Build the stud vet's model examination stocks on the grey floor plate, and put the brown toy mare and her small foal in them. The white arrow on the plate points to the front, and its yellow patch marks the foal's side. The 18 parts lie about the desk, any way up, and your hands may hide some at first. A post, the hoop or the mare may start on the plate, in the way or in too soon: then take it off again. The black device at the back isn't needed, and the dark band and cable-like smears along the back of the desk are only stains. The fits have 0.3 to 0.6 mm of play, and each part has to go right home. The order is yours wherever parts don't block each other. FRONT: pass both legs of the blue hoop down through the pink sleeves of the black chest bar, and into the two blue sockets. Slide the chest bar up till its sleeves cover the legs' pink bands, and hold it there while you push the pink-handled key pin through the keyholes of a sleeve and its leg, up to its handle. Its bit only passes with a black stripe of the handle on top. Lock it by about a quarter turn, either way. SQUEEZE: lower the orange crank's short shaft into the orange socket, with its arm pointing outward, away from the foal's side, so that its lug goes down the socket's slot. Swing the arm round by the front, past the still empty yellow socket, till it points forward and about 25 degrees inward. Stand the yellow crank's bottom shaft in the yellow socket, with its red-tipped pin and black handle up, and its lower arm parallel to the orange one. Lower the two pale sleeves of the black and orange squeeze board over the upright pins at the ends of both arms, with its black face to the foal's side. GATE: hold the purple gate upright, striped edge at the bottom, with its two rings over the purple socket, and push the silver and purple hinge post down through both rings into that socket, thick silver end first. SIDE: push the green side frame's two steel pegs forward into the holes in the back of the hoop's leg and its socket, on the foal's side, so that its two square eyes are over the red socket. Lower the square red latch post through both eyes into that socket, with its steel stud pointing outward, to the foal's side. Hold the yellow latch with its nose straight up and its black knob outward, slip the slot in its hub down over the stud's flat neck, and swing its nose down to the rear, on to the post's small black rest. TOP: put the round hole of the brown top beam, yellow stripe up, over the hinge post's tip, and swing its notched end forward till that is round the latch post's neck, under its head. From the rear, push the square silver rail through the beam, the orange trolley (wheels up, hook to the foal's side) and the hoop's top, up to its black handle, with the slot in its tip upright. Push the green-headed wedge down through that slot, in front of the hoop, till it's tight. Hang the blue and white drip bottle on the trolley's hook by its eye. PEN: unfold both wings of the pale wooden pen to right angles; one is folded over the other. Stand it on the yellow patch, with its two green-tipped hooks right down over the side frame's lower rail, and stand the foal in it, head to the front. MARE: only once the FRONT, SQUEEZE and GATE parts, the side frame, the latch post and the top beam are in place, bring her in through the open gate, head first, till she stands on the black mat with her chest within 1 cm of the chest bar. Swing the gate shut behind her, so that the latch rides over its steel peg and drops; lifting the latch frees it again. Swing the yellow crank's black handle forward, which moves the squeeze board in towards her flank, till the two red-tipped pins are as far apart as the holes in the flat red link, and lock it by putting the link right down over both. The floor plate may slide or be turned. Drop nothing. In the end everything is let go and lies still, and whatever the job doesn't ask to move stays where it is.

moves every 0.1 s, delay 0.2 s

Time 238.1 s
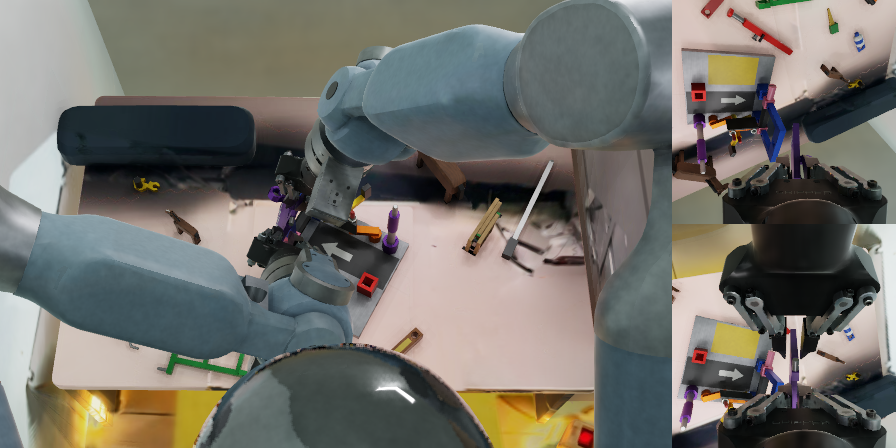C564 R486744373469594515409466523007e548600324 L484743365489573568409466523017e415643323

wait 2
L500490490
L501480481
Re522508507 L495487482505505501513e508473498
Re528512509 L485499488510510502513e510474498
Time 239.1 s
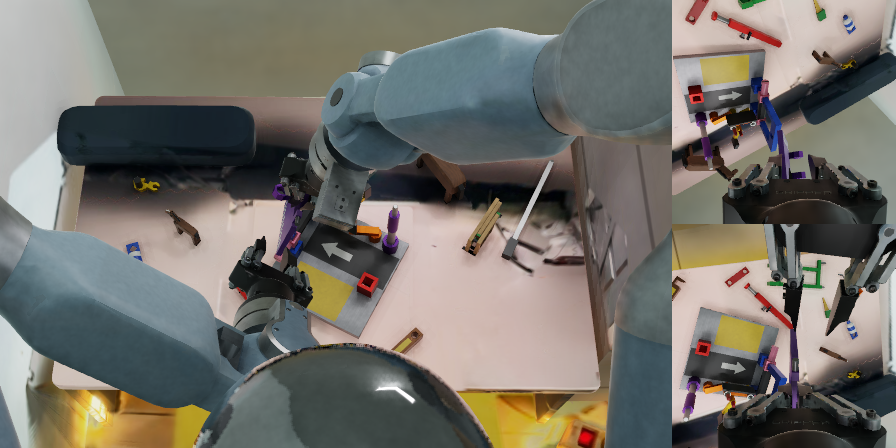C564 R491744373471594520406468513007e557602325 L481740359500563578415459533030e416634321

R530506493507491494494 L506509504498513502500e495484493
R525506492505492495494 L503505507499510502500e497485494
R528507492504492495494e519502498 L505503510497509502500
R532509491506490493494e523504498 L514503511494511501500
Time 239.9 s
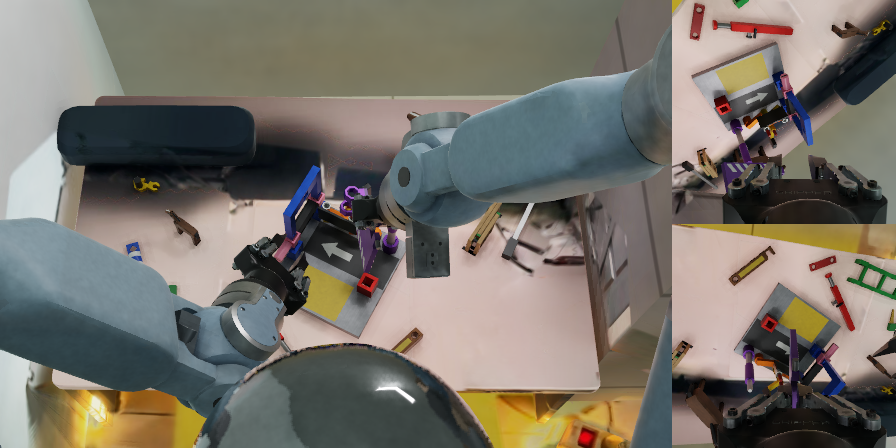C564 R515750368481593530403486482007e570602324 L491746362525571566433463565030e413625316

R524512483499490494494e514505500 L511505516497508498500
R525515480498488493494 L515510516495511496500
R522514480497491494494 L510509516496508496500
R523514481497491493494 L508512517497507495500
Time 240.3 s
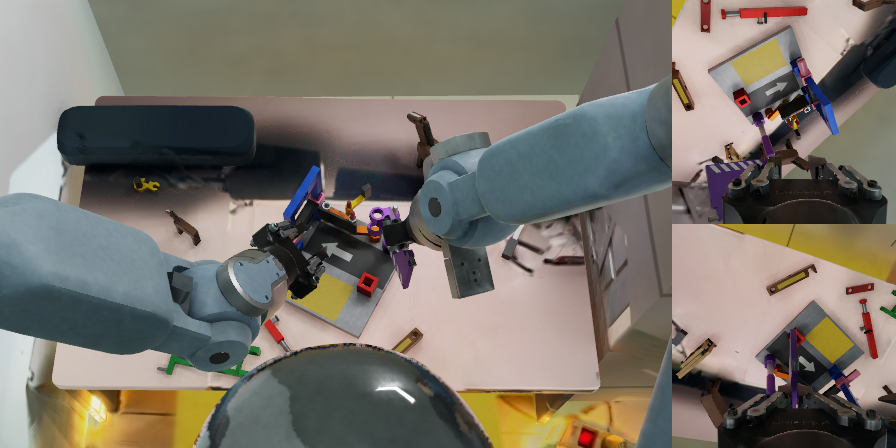C564 R523754363484595527406494468007e572602323 L497748366536574557442470576030e412625316

R524516479498488492494e505505503 L513517515496509493500
R522514481498490493494e509507503 L508516515496507494500
R523516482497490494494 L509518517496507492500
R525519484498485493494 L514521519496510489500
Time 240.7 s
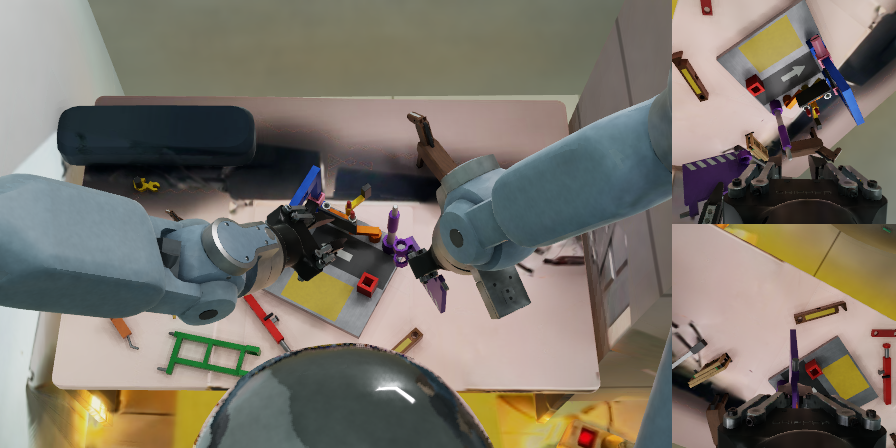C564 R532760356490597523411502454007e572603324 L503753371550573547450480584030e410630317

R519515487498491495494 L504517516498505494500
R514515497499490498494e508511505 L504518517498505494500
R514519506500484499494e511516507 L516521515496510489500
R515523516500484502494 L515526523495510488500
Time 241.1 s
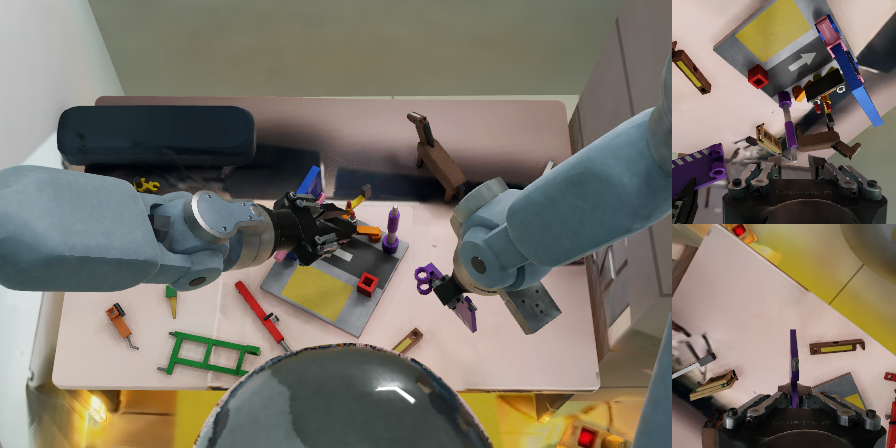C564 R538765353492597521422507438007e573607327 L509760375565567536459490591030e411640320

R508522526501484504494 L515526524495510488500
R508514522502492502494 L508516519498505493500
R504512523502493503494 L499507513
R499514527502488506494 L500499505
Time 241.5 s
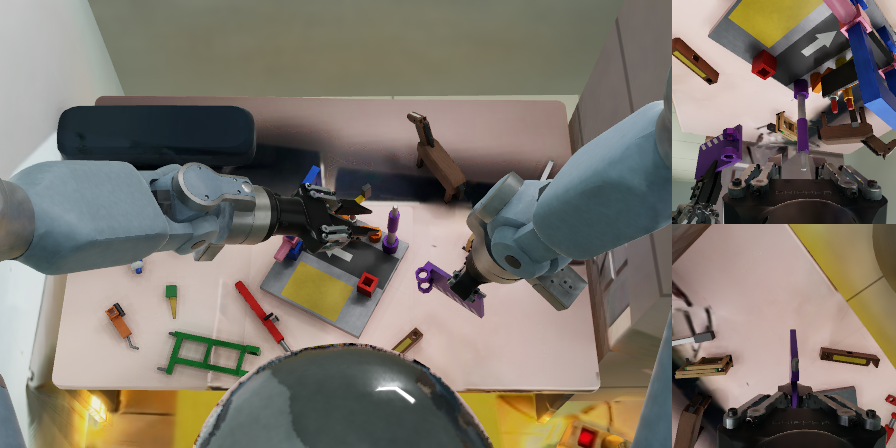C564 R541773360484597519436505423007e576614330 L514769381578558523471501596030e414653323

R504513528502491505494 L501499502
R504513528502491505494
R502514528502489505494 Le496504498
R504514528502491504494 Le495505498
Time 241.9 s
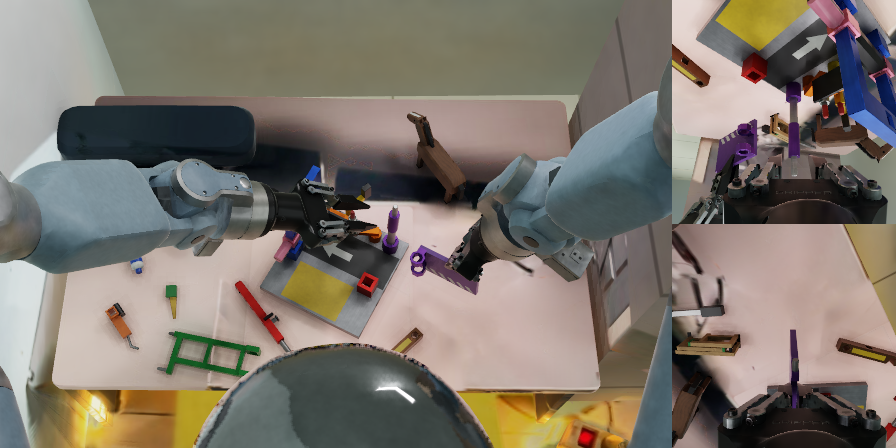C564 R539778369472595517450501413007e577620333 L514769382578558523471501596030e414656323

R504508518502496502494
R504506514502497502494
R501507513501495502494
R502507514501495502494
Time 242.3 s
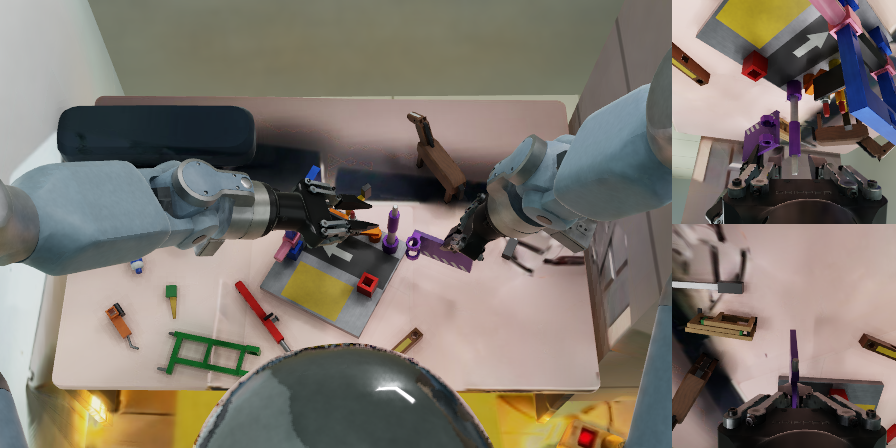C564 R538781377466593516459501409007e577627335 L515769382579557523471501596030e413657323

R501505513501496502494
R501504510501497502494
R501504508
R501504507500498501494
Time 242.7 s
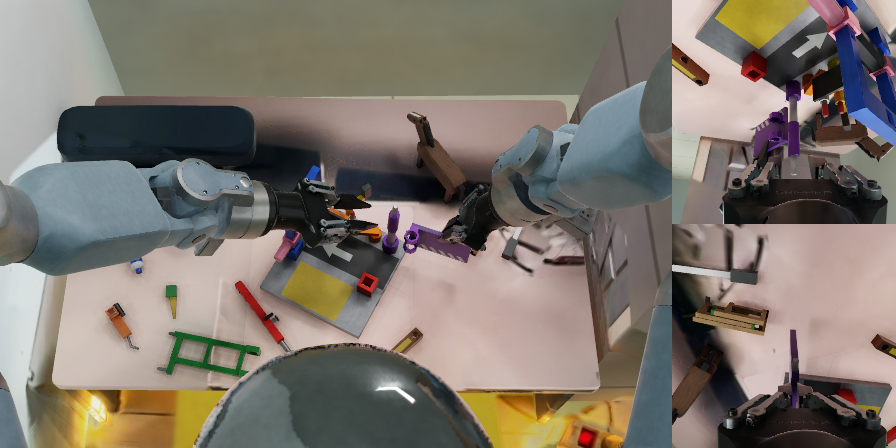C564 R538784382462591514465500406007e577631337 L514769383578558523471501596030e413657323

R500503506500497501494
R501503508501498501494
R500503506501498501494
R501502503
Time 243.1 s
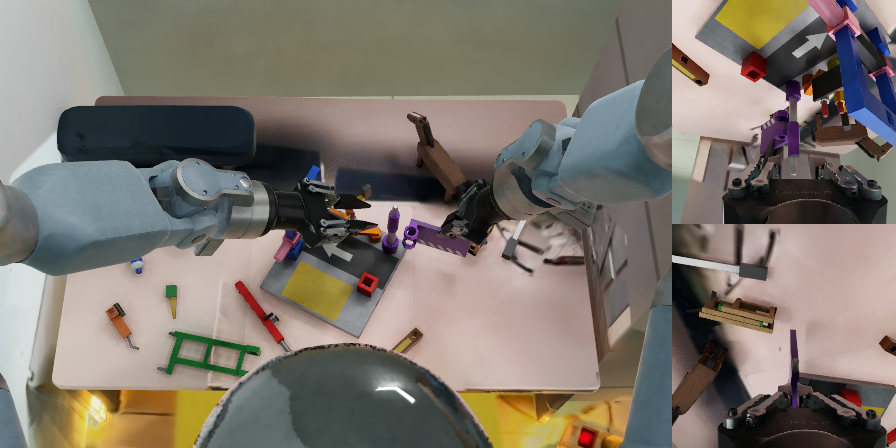C564 R538785384460591513468500405007e577633337 L514769383578558523471501596030e413657323

R501501502
hold
hold
hold
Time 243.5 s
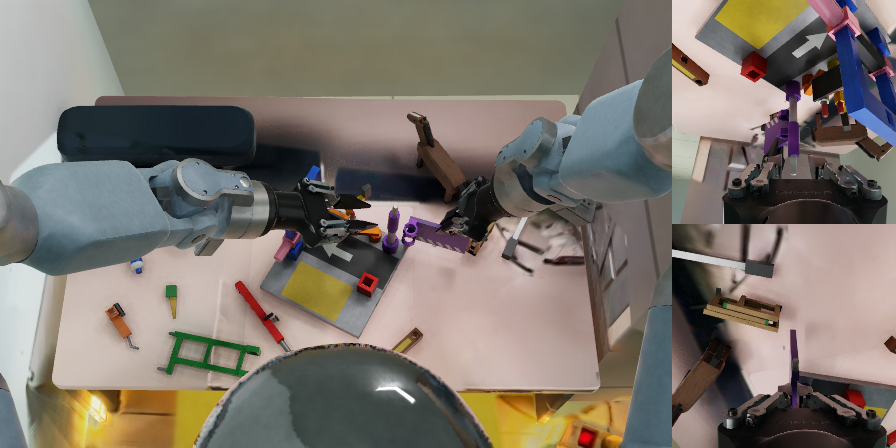C564 R538785384460591513469500405007e577634338 L514769383578558523471501596030e413657323

hold
L508505500500493500500
L513509501500487500500
L517509492499490499500
L515507494499496499500
L511506499
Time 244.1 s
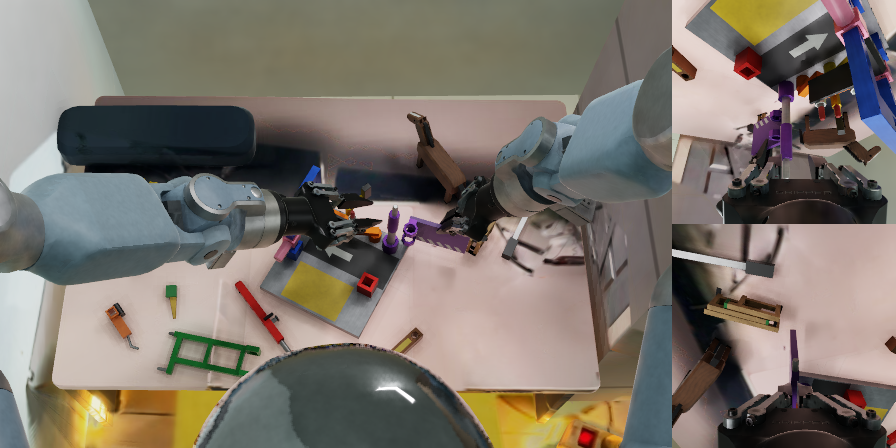C564 R538785385460591513469500405007e577634338 L517771384574557534458500591030e414659323

L508505503
L506504503
L507504502e501509500
L507504502e500510499
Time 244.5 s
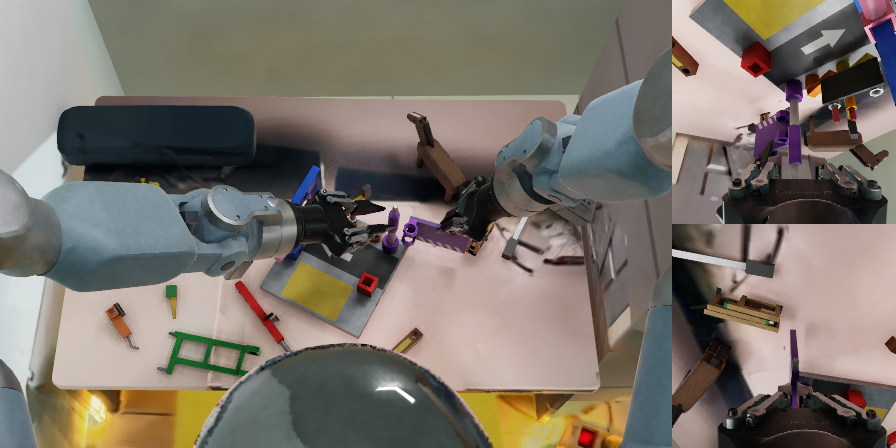C564 R538785385460591513469500405007e577634338 L521774384574557534458501591030e416662324

L505503502
L503502502
L504501501
L503500500500500500469
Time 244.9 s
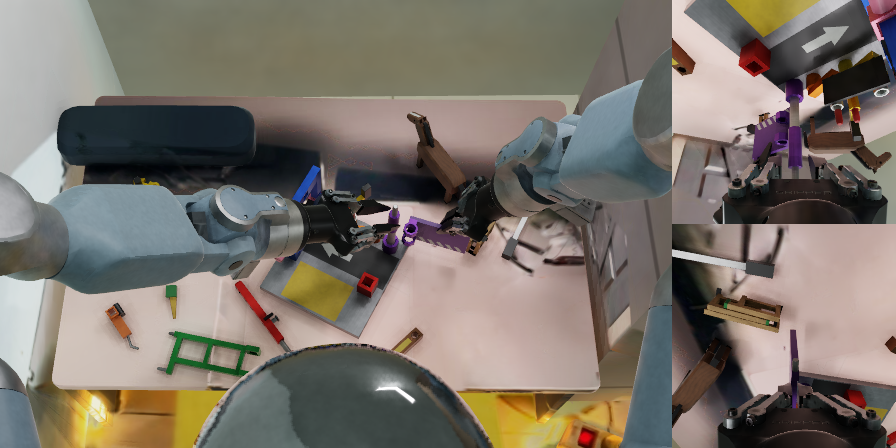C564 R538785385460591513469500405007e577634338 L522775385574557534458501591030e417664324

L502500500500500500469
L501500500500500500480
L501500500500500500485
L501500500500500500485
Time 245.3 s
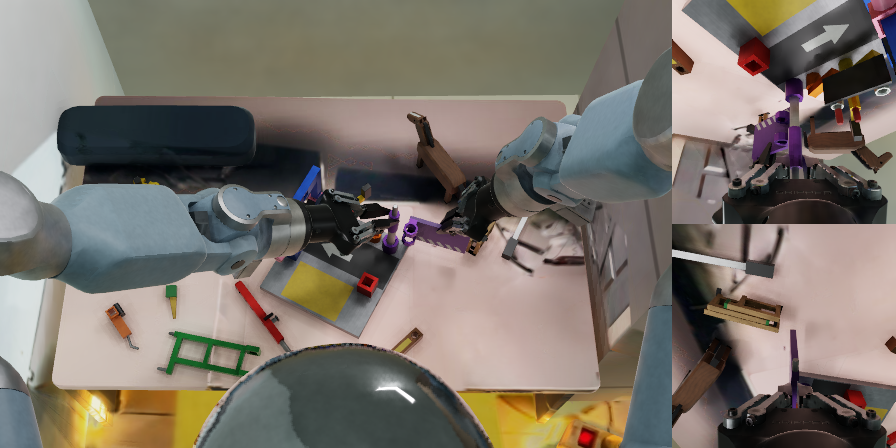C564 R538785385460591513469500405007e577634338 L523775385574557534458501591015e417664324

L501500500500500500485
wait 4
L501498499
L501496500
L500494500
L500493500
L500490500
L500487500e491496497
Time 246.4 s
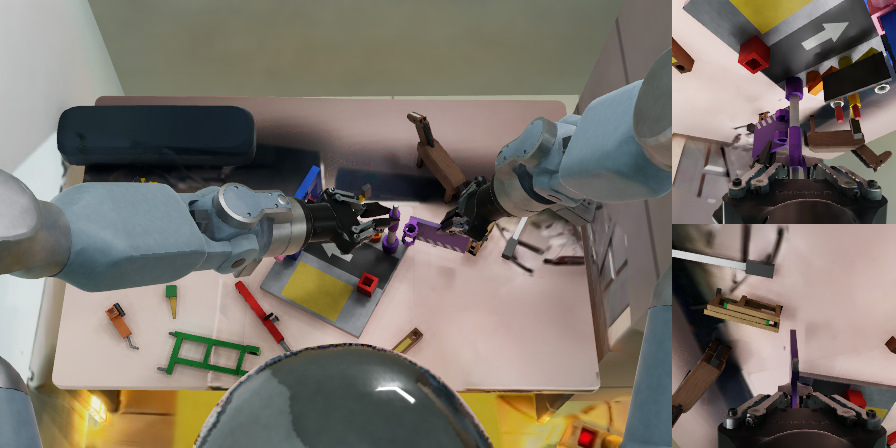C564 R538785385460591513469500405007e577634338 L523774385574558534458501591015e416663324

L500485500e490495497
L501486500
L501477500
L501467500
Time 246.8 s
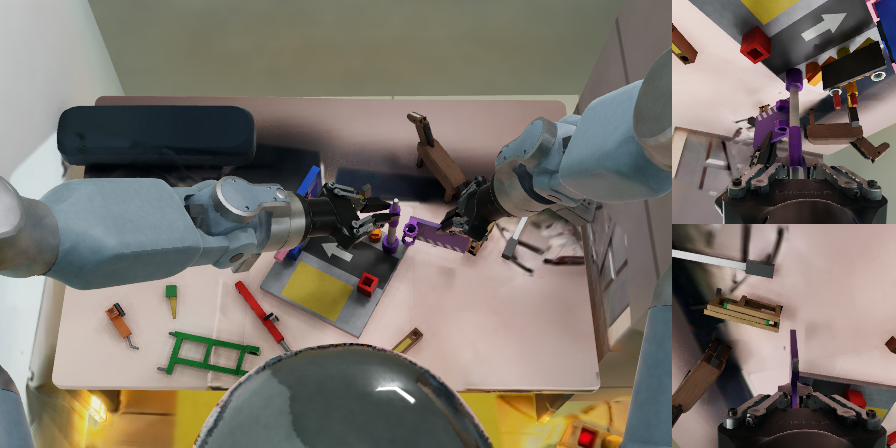C564 R538785385460591513469500405007e577634338 L523769385574558534458501591015e414660323

L501461501
L502462500
L501477500
L501490500
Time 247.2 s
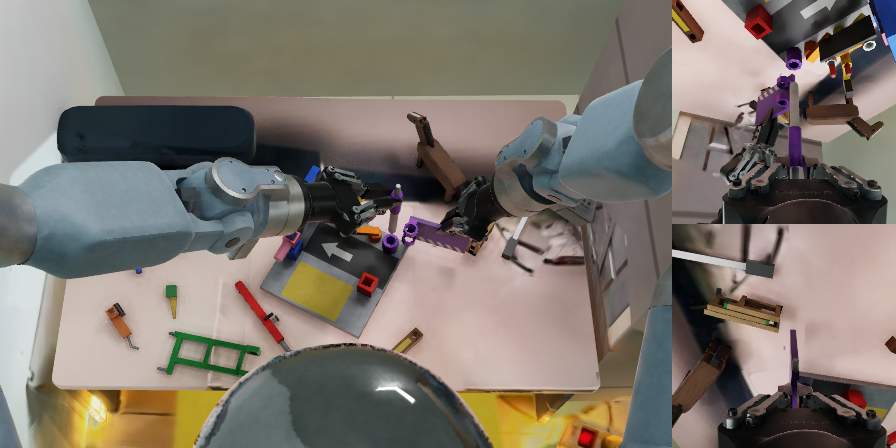C564 R538785385460591513469500405007e577634338 L523757385574558534458501591015e411654322

L500499498
hold
hold
hold
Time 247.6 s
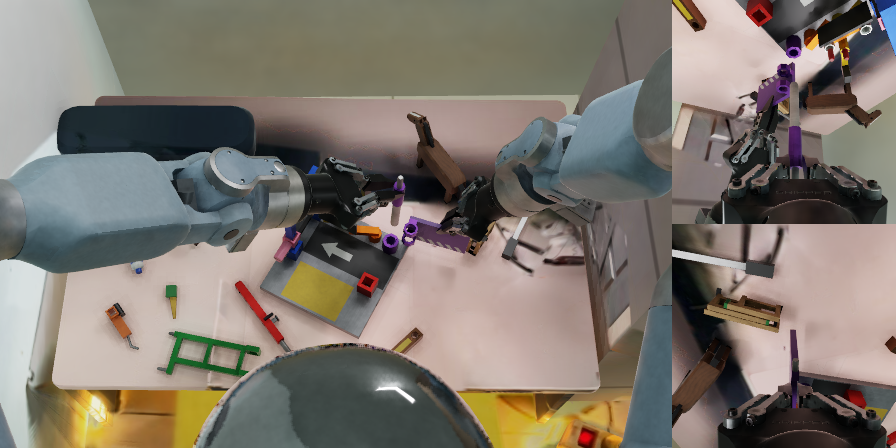C564 R538785385460591513469500405007e577634338 L523754385574557534458501591015e410651321

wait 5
R495501501
R491502502
R489502502
R493501502
R494501502
R494502503
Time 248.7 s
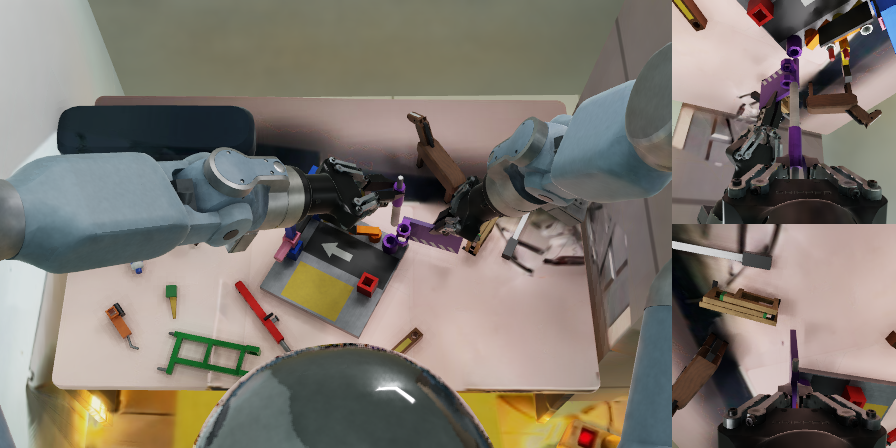C564 R535786385460591513469500405007e576635338 L523754385574557534458501591015e410651321

R492502503
R493501502
R493501502
R495501502499500499494
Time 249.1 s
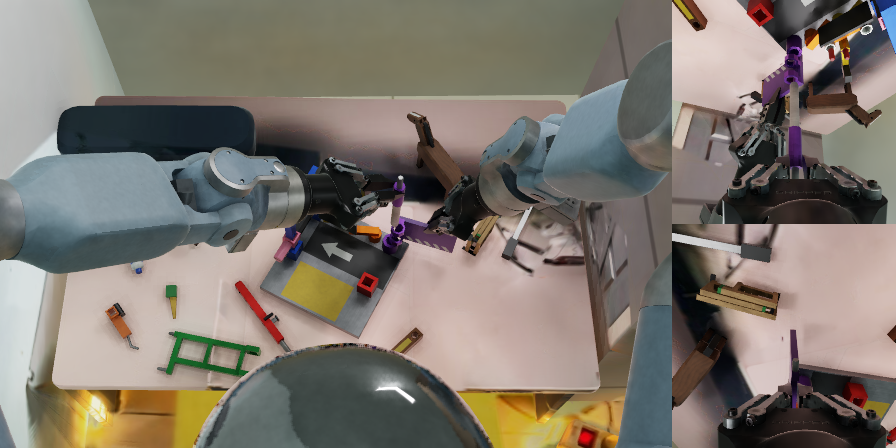C564 R533786385460591513469500405007e575636339 L523754385574557534458501591015e410651321

R497501501
R498500501
hold
hold
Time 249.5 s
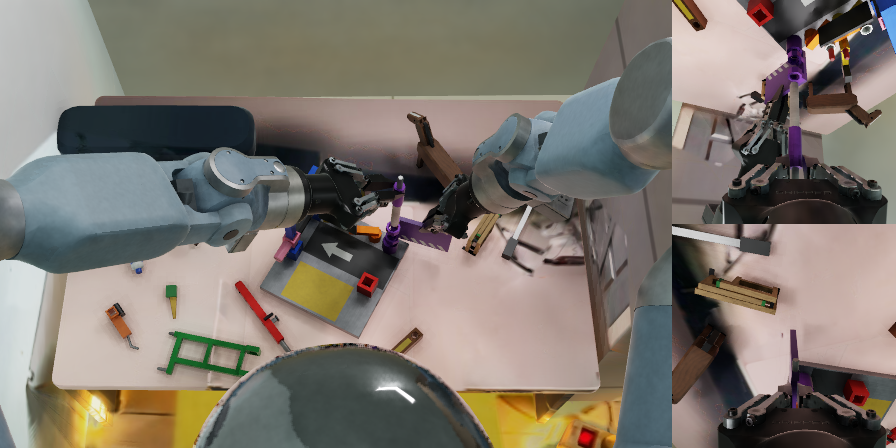C564 R532787386461591512469500405007e573636339 L523754385574557534458501591015e410651321

L500502500
R499501500 L499505500
R499502500 L499507500
R500502500501500500494 L498508499
R500502500 L499507499
L500505500
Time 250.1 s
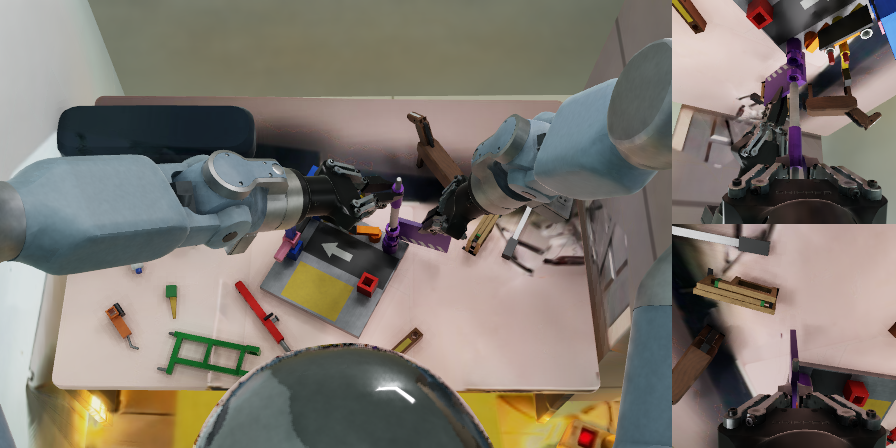C564 R532787386461591513469500405007e573636339 L522756385574557534458501591015e410652321

L500503500
L501501500
hold
hold
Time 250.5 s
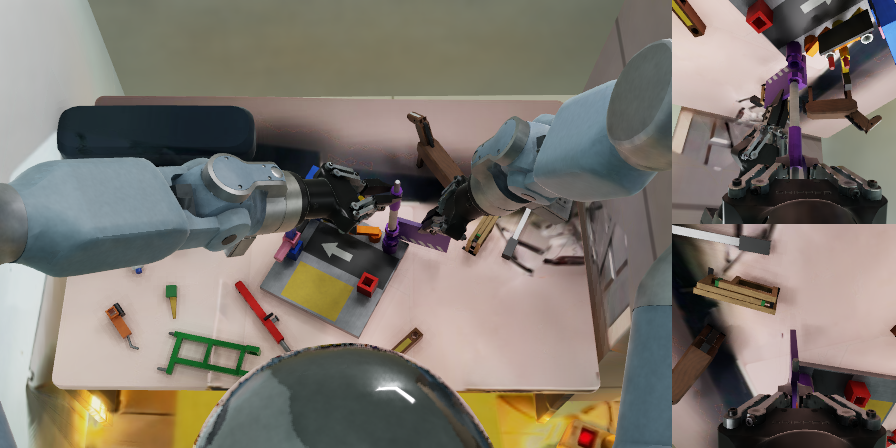C564 R532788386460591513469500405007e573637339 L523757385574557534458501591015e411653321

L502501500
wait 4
L500501500
L500502500
L500503500
L500502500
L500502500
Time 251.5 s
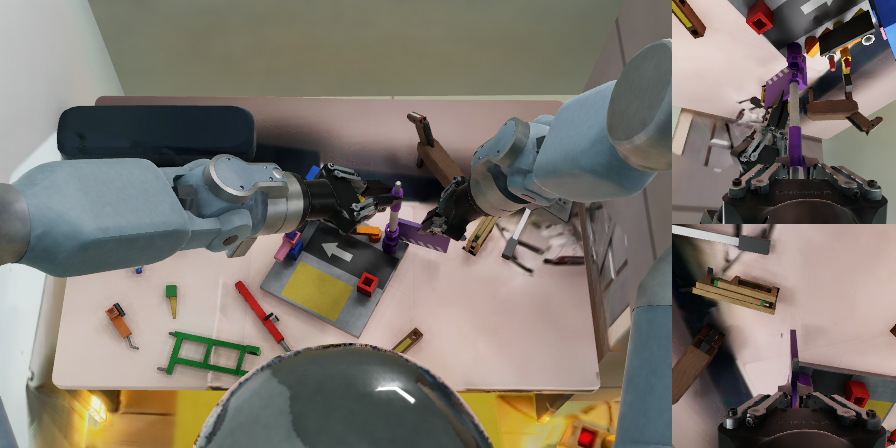C564 R532788386460591513469500405007e573637339 L523758385574557534458501591015e411653322

L500503501
L500505500
L500507500
L499509499
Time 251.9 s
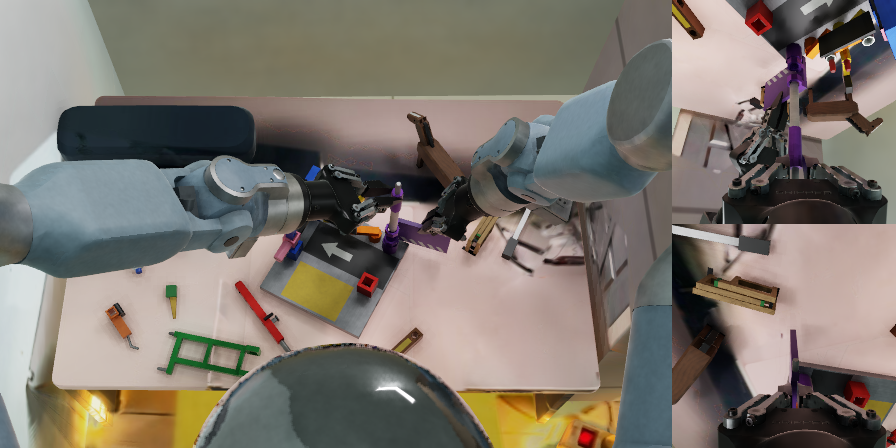C564 R532788386461591513469500405007e573637339 L523759385574557534458501591015e411654322

L499507499
L499507500
L499507500
L499508499
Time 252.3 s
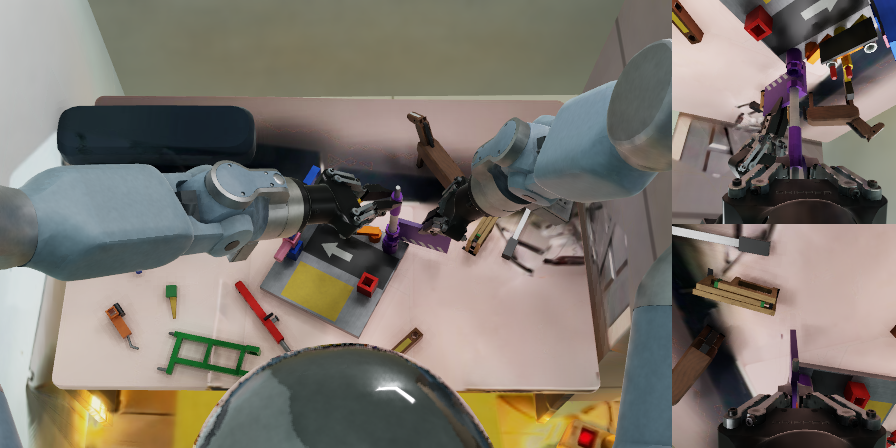C564 R532788386461591513469500405007e573637339 L523761385574557534458501591015e412656322

L499507499
L499507500
L499508500
L499509499
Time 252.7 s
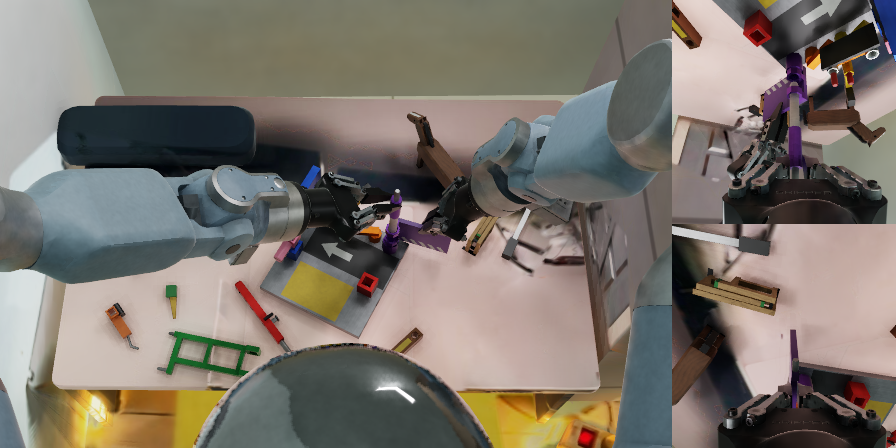C564 R532788386461591513469500405007e573637339 L523764385574557534458501591015e412658322

L499507499
L499506500
L499508500
L499509499
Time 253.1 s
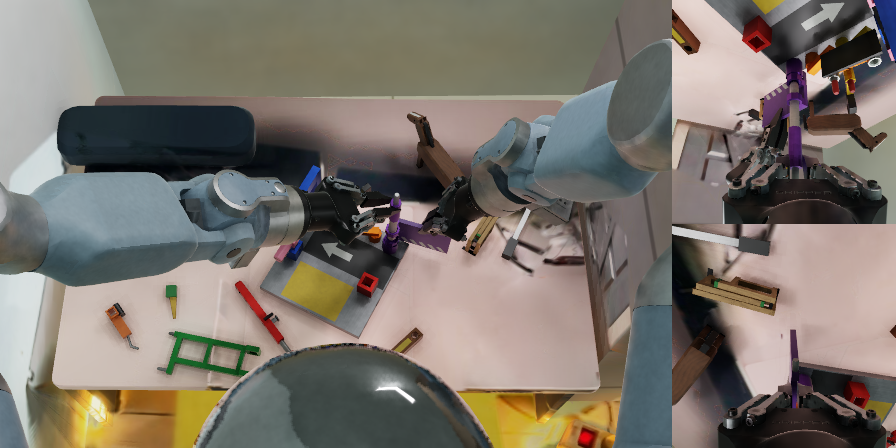C564 R532788386461591513469500405007e573637339 L523766385574557534458501591015e413660323

L499509499
L499506500
L499506500
L499507500e498509498
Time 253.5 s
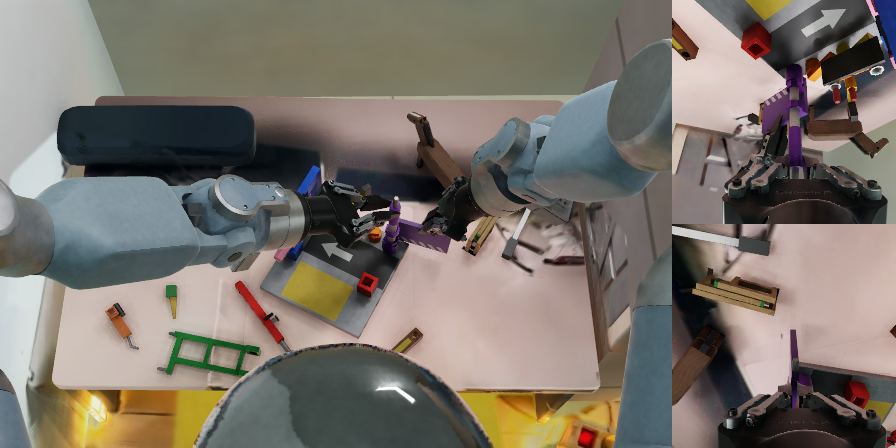C564 R532788386461591513469500405007e573637339 L523769385574557534458501591015e414662323

L499508499e498510498
L499508500
L499506500
L500506500
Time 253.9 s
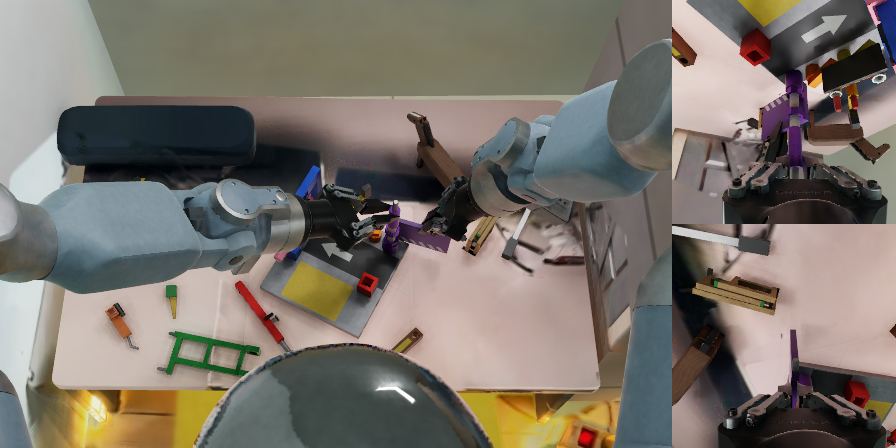C564 R532788386460591513469500405007e573637339 L522772385574557534458501591015e414664323

L500507500
L499508500
L499508499
L499505499
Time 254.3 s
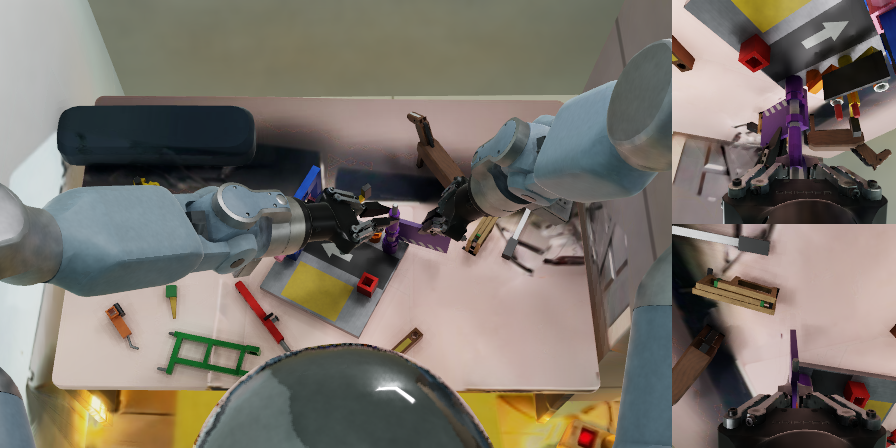C564 R532788386460591513469500405007e573637339 L523775385574557534458501591015e414666323

L499503500
L499503499
L499503499
L499503499
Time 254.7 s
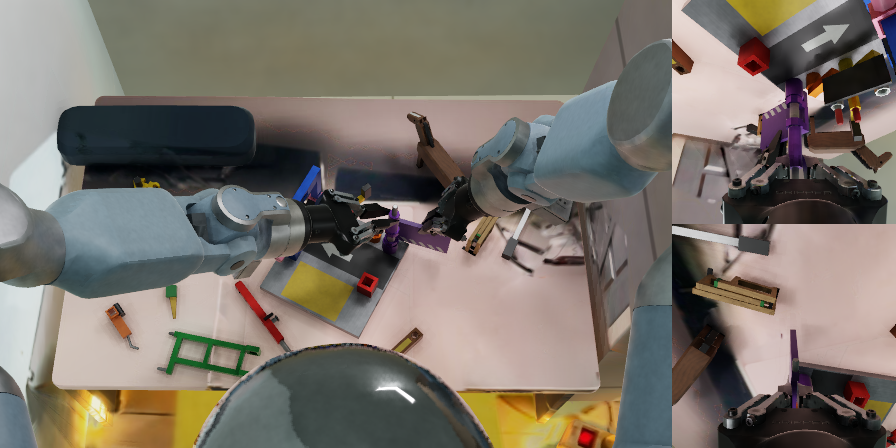C564 R532788386460591513469500405007e573637339 L523775385575557534458501591015e416666323

L499503499
L499503499
L499503499
L499503499
L499503499e510491505
L499503499e521481510
L498503499e527477511
L498503499e528478510
L498503498
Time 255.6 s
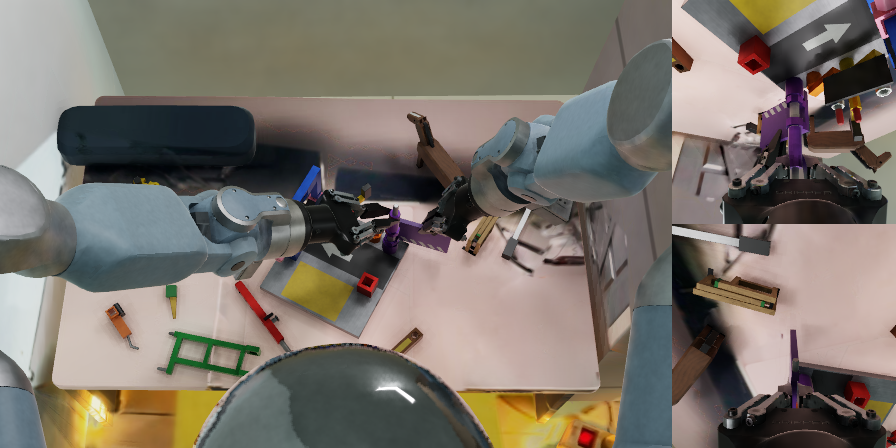C564 R532788386461591513469500405007e573637339 L523775386575556535457501590015e421661326

L498503498
L498503499
L498503499
L498503499
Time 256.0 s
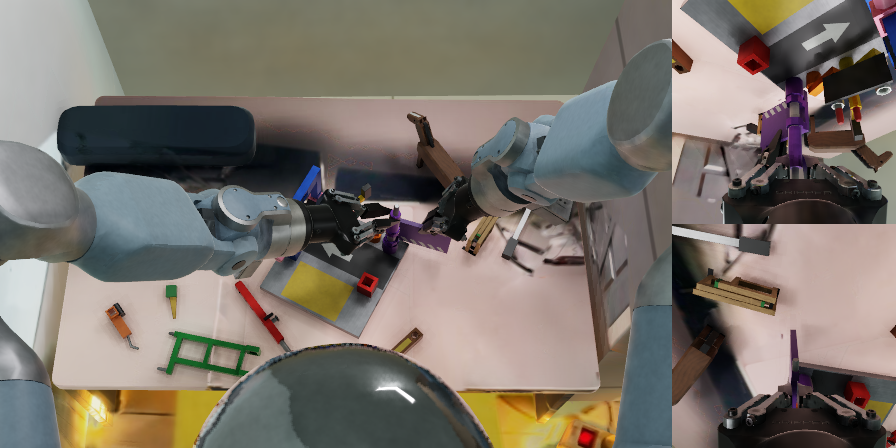C564 R532788386461591513469500405007e573636339 L523775386575557534458501591015e426658327

L498503499
L498503499
L498503499
R499499500500500500514 L498502499
R499499500500500500512 L499500499
R505486498500500500510 L499500499500500500514
R511473495 L499501499500500500512e487508496
R505468491500501500507 L489493495500500500510e476501493
R493470484499501500506 L480484492
